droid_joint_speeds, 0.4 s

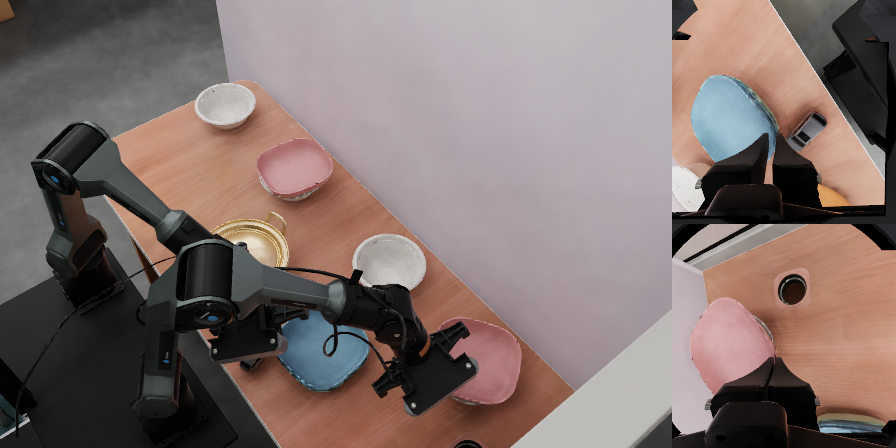R joints -34 107 -73 -2 40 67, 357 -385 80, 30 -19 -94, -94 10 -32, 3. L joints -64 104 -60 10 37 56, 195 -168 51, 22 -23 -95, -78 55 -31, 11. Camera -38 -667 1086, 36 49 -79, 81 -59 0

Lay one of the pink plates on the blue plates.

[-0.01, -0.11, -0.23, 0.01, 0.35, -0.02, 1.00, 0.16, -0.22, -0.13, -0.12, 0.33, 0.31, 0.75]
